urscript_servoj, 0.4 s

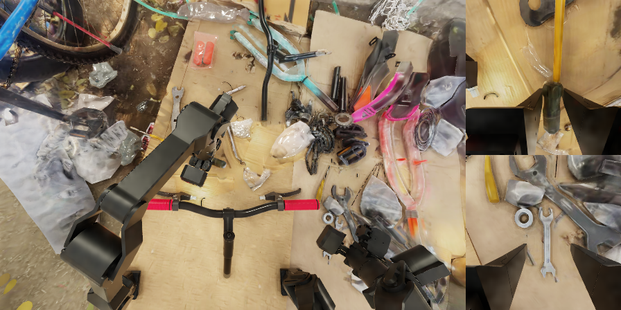R joints -61 56 29 -48 -9 -29, 111 -375 46, 27 -15 -95, -51 -86 -1, 58. L joints -31 126 105 -73 -1 -101, 351 20 55, -5 6 -100, 93 -35 -7, 22. Camera 216 -35 637, 24 -4 -97, 0 -100 4
servoj([-1.0663, 0.9744, 0.5101, -0.8376, -0.1642, -0.5105]) # right
rq_move(83) # right
servoj([-0.5421, 2.2055, 1.8305, -1.2679, -0.0253, -1.7557]) # left
rq_move(190) # left

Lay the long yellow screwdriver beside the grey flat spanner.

rq_move(84) # right
servoj([-0.4297, 2.2073, 1.8406, -1.2861, -0.0270, -1.3411]) # left
rq_move(255) # left
